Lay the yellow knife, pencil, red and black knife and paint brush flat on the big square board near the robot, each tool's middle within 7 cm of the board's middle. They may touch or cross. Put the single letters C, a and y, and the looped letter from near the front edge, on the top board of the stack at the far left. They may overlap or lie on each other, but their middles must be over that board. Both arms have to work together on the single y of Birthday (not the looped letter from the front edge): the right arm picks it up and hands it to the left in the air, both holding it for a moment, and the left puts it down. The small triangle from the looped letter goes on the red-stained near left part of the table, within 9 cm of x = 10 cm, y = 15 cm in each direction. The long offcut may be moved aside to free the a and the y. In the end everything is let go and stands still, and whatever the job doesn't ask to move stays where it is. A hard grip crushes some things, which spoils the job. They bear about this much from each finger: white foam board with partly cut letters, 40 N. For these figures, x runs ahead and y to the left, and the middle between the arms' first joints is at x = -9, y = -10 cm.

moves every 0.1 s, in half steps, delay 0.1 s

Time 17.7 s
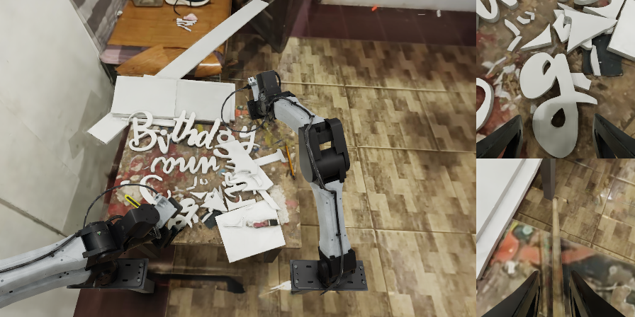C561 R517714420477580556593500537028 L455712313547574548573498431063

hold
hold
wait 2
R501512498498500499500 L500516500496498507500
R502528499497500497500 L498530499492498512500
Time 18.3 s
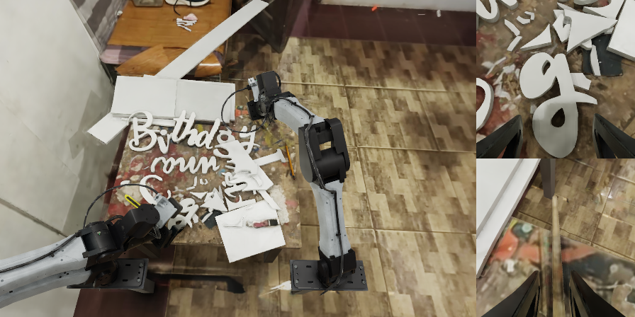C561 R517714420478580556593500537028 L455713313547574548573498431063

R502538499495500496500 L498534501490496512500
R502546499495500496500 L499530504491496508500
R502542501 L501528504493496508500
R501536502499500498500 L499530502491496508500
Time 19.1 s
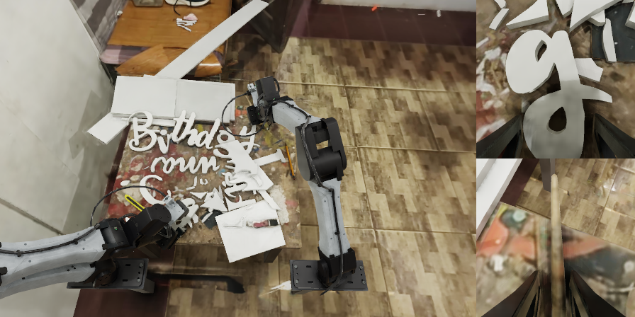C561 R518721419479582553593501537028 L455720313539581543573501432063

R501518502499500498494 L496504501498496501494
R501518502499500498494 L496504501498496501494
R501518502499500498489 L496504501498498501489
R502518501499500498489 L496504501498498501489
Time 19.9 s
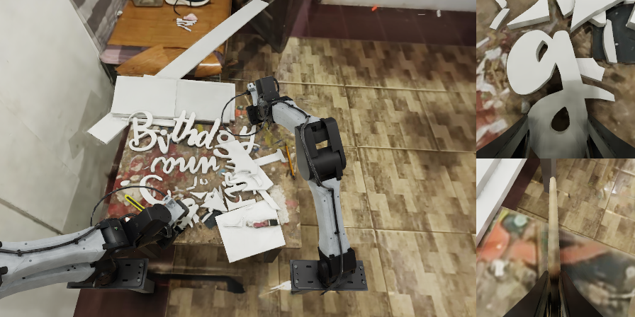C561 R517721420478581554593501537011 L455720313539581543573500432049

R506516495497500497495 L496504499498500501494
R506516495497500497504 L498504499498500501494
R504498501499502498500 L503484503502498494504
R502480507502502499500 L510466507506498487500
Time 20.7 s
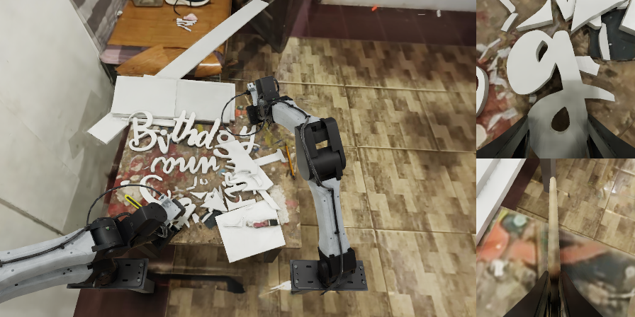C561 R518721419479582553593500537010 L454710314540580545575499434049

R490320426523476507500 L482400613507492490500
R482340391522458509500 L470438631504496493500
R478386360517446507500 L462468639501502496500
R471424348513438506500 L465468642504506495500
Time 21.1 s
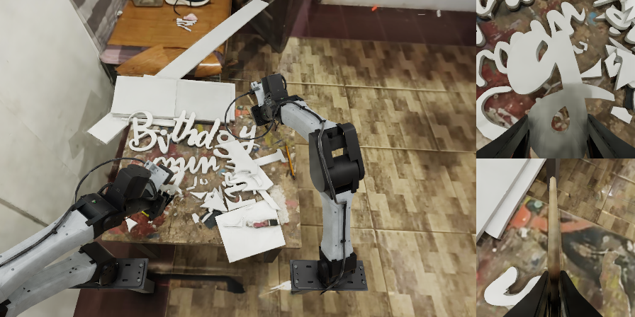C561 R520707407475581553590499544010 L446701333533580551584499446049

R469440341511436505500 L468460647508506494500
R465438342512434508500 L466458653510504495500
R459432342514432508500 L461460655509500496500
R457434340516430511500 L458460659509498496500
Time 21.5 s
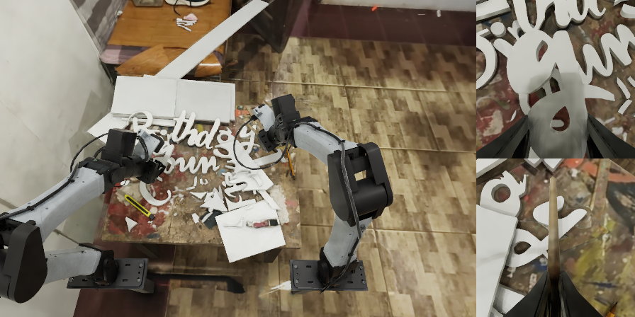C561 R521706378462583541573500569010 L436701359529582550588498453049

R458444336514430510500 L455460662509496496500
R463450333512430510500 L451464661509492496500
R463454333512430510500 L447466660507490498500
R465456334511432512500 L445468659507490498500
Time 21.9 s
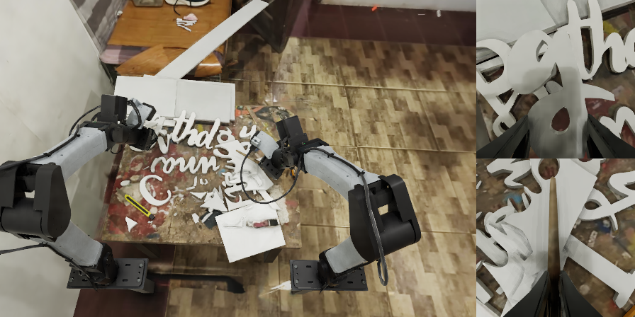C561 R519704351452584525549502587010 L427700385524582551592498460049

R467460334511432512500 L444468657509490498500
R469464335509434513500 L443468654508488500500
R473468336509434513500 L448470635506490500500
R475472336509436513500 L452470621508490500500
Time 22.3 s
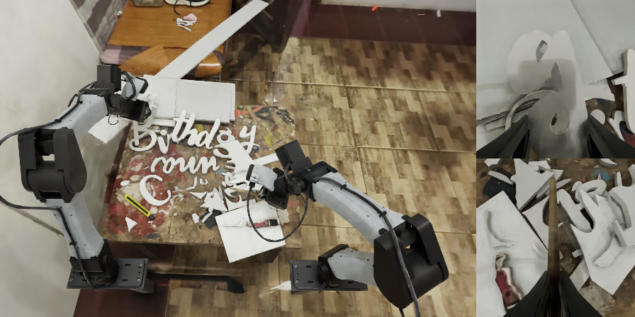C561 R517703327448585510523503597010 L419699407520583552594498466049

R478490362508446515500 L454478607508490500500
R481506386506456514500 L453484603508488502500
R487532423503472511500 L462506581506490500500
R485544452502484513500 L468526561506494500500
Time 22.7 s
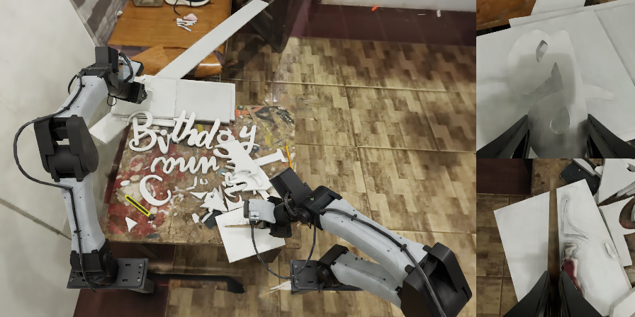C561 R516706306447585497498502600010 L413700423516583553596500471049

R488542471503492511500 L477536537504496499500
R492540477499494510500 L484534527507498498500
R492526483500496508500 L488522519507498498500
R492516485500496508500 L490520507
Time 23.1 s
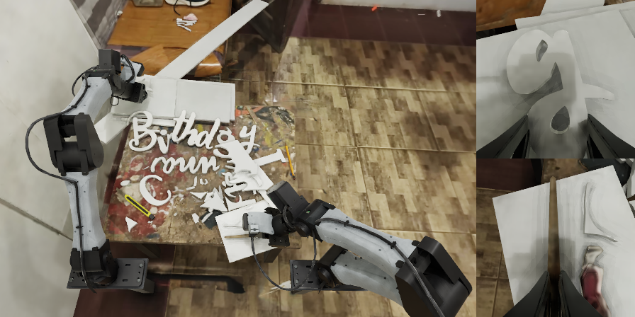C561 R515716303445584496494501600010 L411706429515583554596501473049

R491500489500496508500 L489520501
R491492489500496508500 L489516501
R488488490501496511500 L489510503
R488486490501496511500 L490506505
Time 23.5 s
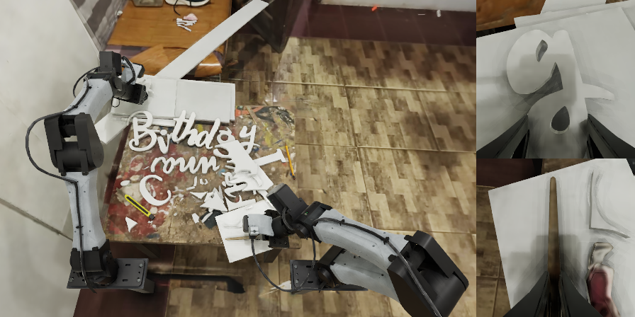C561 R515718303446584496494501600010 L411708429515582555596501473049

R491488489502496509500 L490506505
R491488489500496508500 L490506505
R491488489500496508500 L493504504
R492488491500496508500 L497500503
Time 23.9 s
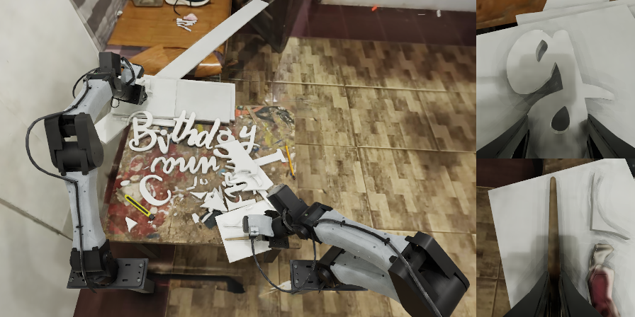C561 R515718302445583496493501600010 L409709429514583555596501474049

R493490496500496506500
R494492498 L504498501
R496496499 L504498501
R498496499
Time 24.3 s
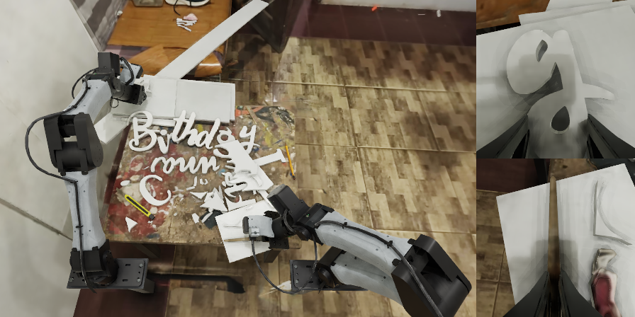C561 R514717302443582495492501600010 L409709429515582555597500474049

hold
hold
hold
hold
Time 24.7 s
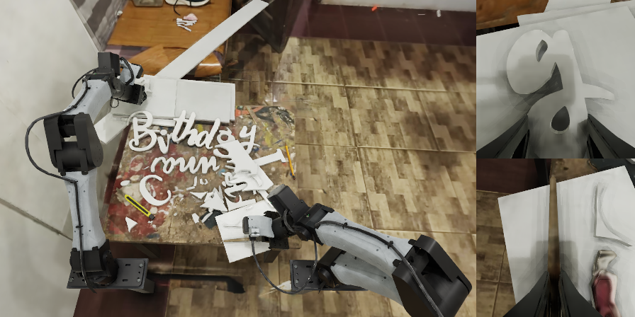C561 R514717301442582495492501600010 L409709429515582555596500473049

R499498502502500501514 L500498500502500501514
R499498502502500501512 L500498500502500501512
R499500502500500500507 L501502498500500500506
L499502496
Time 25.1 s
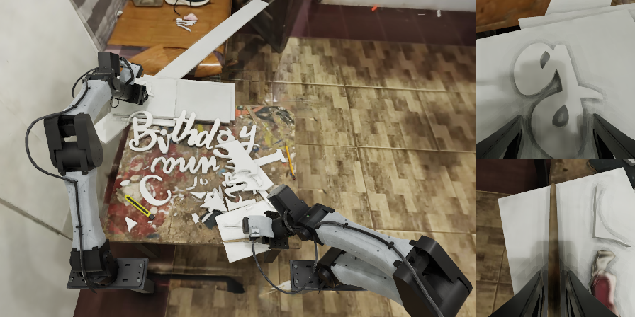C561 R514717301442581495492501600022 L409709430515582556596500473060

hold
hold
R494484507507500506500 L499476504504500501500
R490466512513500512500 L499456510508500500500
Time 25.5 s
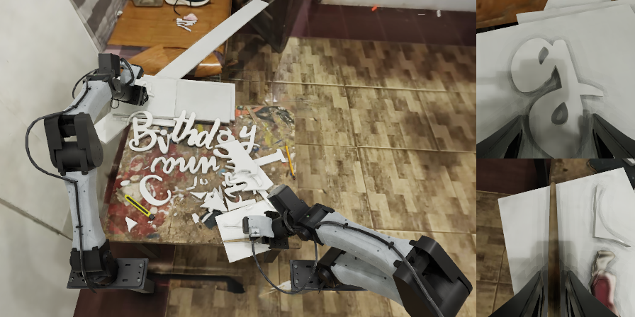C561 R514717302442581495492500600022 L409710429515582555596500473060

R491434518516500515500 L499418512516500503500
R494412519515500513500 L500380515522500502500
R506420550505520504500 L502340492525498501500
R517436578499540498500 L506304471527496502500
